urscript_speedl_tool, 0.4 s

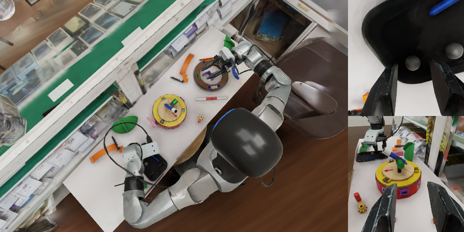R 124 759 358, -85 16 -50, -50 0 87, 31. L -148 899 47, -1 100 0, 35 0 -94, 32. Camera 919, 0 97 24, 100 0 0

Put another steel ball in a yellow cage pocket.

speedl(in_tool([0.000, 0.000, 0.000, 0.00, 0.00, 0.00]), a=5) # right
rq_move(157) # right
speedl(in_tool([-0.001, 0.001, 0.001, -0.01, -0.01, 0.00]), a=5) # left
rq_move(255) # left
